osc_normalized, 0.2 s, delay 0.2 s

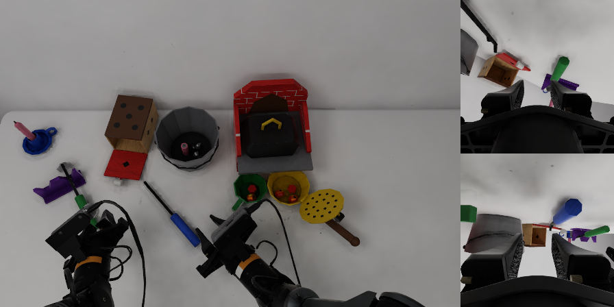R 321 47 56, 67 59 -45, -69 72 -7, 33. L 325 271 79, 77 24 -59, -51 79 -34, 40. Camera 143 -3 776, 44 0 -90, 0 -100 0

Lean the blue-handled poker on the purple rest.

[-0.054, -0.175, 0.044, -0.074, 0.000, 0.013, 0.32, 0.004, -0.078, 0.030, -0.177, 0.054, -0.024, 0.20]
